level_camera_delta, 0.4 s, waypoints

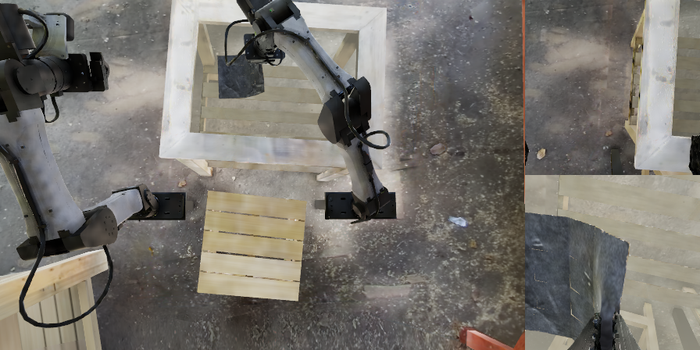R 18 859 405, -13 99 9, 99 12 11, 8. L -344 625 269, -1 88 48, 100 0 1, 94. Camera 941, 3 100 9, 100 -3 0

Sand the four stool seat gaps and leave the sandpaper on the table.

R507409498525503501492 L500500500
